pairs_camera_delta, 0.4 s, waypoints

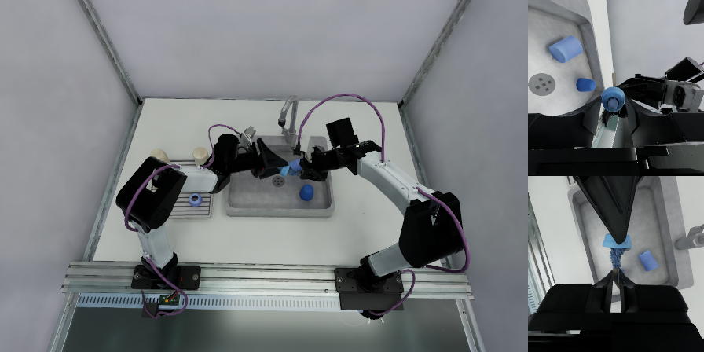R 122 -5 910, -72 17 67, 24 -85 48, 11. L 55 -32 915, 92 -18 35, 25 -42 -87, 47. Camera 931, 1 -50 -86

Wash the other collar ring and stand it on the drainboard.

R: position x=+8 y=+10 z=-3 rotation rx=-0.4 ry=-0.2 rz=+1.0 grip=-11 | L: position x=-1 y=+0 z=+0 rotation rx=+0.1 ry=-0.3 rz=-0.3 grip=-46
